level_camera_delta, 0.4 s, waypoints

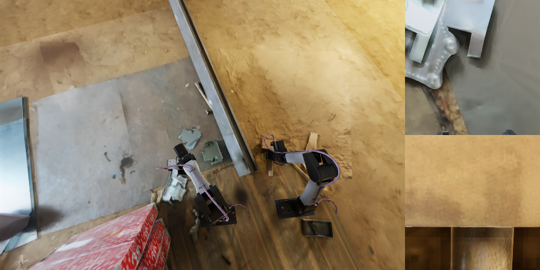R 484 1191 228, 3 97 24, 99 0 -11, 49. L -120 1024 118, -27 96 -5, 0 5 100, 22. Camera 1204, 0 95 30, 100 0 0

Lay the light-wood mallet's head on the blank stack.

R500500504501501500501 L494484496505503497499
